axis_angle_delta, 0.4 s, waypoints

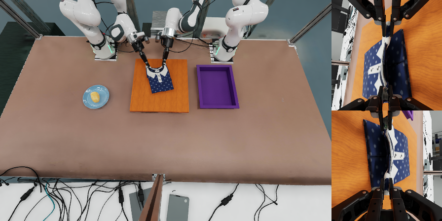R 209 -116 124, 68 46 -57, 61 8 79, 12. L 189 3 126, 80 -21 -56, -59 -14 -79, 12. Camera 838 29 932, -32 -1 -95, -2 100 0

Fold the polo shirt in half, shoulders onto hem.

right position: -0.2 0.3 0.0; rotation: 0.56 0.20 0.81 0.4; gripper: 0.0
left position: -0.1 -0.1 0.0; rotation: -0.18 0.80 -0.57 0.5; gripper: 0.0
